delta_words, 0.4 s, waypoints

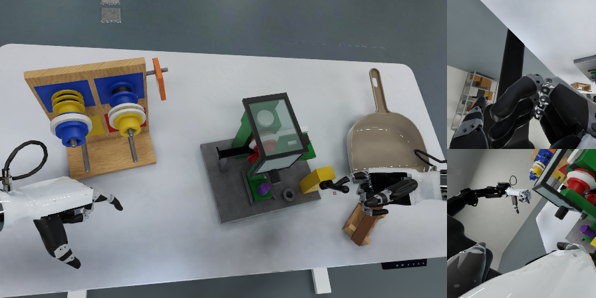R 355 563 178, -99 0 -13, -7 84 54, 95, tips -35 75 204, -31 183 212, -44 110 161, -64 116 153, -85 122 146. L -103 589 93, 67 58 -47, 50 13 86, 95, tips 36 81 189, 37 203 197, 46 120 151, 68 124 144, 89 128 137. Camera 762, 16 90 40, 98 -18 0

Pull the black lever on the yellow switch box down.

R right 9 down 22 near 30 tipnear 1
